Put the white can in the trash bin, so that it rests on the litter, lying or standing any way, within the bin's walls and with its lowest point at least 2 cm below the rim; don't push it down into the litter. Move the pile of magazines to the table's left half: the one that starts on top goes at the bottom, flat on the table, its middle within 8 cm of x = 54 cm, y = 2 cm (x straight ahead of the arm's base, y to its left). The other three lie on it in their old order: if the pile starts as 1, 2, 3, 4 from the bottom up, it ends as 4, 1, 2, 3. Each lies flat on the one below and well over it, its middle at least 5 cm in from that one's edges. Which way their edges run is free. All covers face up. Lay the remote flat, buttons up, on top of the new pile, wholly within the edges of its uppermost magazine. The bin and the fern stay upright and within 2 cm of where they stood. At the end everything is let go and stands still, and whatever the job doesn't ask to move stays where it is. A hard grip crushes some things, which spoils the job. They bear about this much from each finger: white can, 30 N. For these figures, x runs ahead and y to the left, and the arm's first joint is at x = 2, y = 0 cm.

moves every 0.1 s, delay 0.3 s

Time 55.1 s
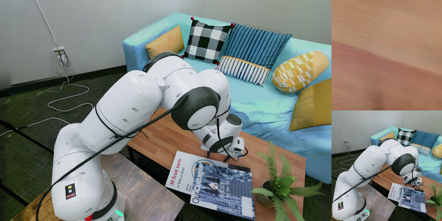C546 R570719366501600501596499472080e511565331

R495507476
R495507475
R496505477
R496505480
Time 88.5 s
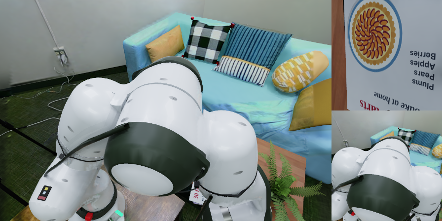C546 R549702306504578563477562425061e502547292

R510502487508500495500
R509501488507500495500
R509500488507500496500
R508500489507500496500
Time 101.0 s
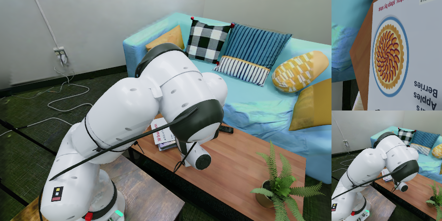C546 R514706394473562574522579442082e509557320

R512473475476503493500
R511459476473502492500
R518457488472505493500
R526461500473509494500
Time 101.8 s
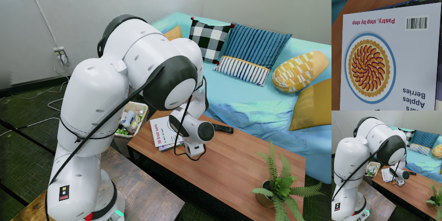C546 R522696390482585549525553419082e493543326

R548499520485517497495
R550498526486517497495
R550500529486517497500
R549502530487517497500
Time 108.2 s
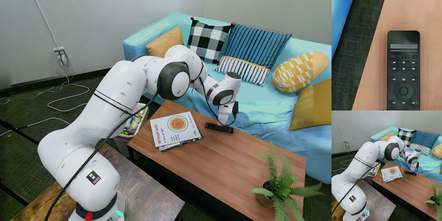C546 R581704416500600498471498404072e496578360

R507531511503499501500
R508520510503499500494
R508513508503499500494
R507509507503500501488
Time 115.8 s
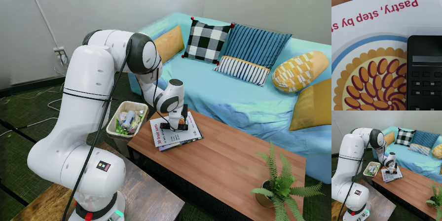C546 R515714419500600499491500400065e470559366

R494441495
R488428491
R476423484
R467424479497500501500
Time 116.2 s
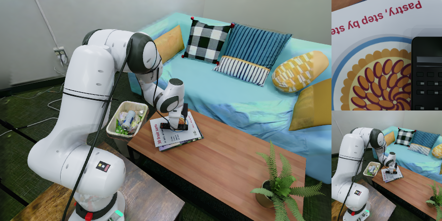C546 R515711421501600502490502400065e469557364

R461427475497500501500
R459430473497501501500
R459431471497501501500
R460432471497501501500
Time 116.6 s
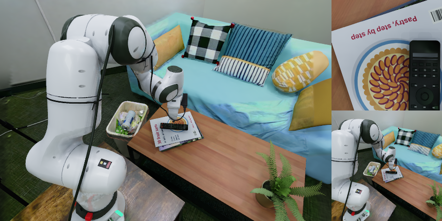C546 R512692421501600503491503400065e464545355

R470449475
R480467479
R489483482
R494493484
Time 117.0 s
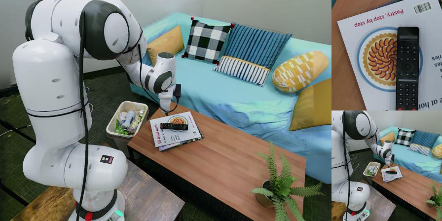C546 R502674418501600502492502400065e458534341

R496497487
R496496492
R497495496
R499495499
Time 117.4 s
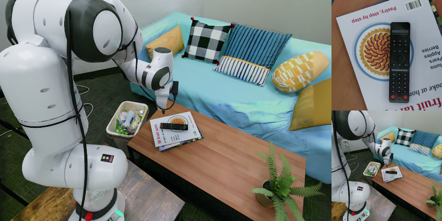C546 R499669414500600501491501400065e456530334

R500497500
hold
hold
hold
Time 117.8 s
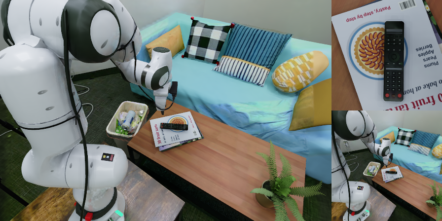C546 R498668413500600500491500400065e456529332

hold
hold
hold
hold
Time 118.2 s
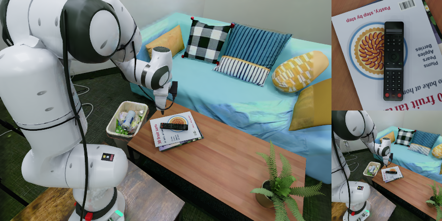C546 R498668413500600500491500400065e456529332

hold
hold
hold
hold
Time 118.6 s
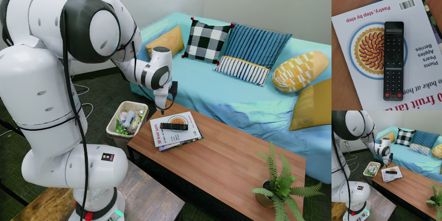C546 R498668413500600500491500400065e456529332

hold
hold
hold
hold
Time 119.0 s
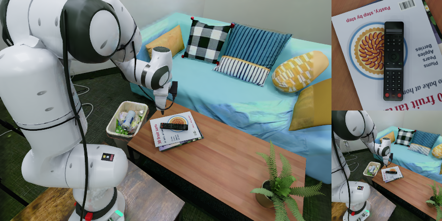C546 R498668413500600500491500400065e456529332

done
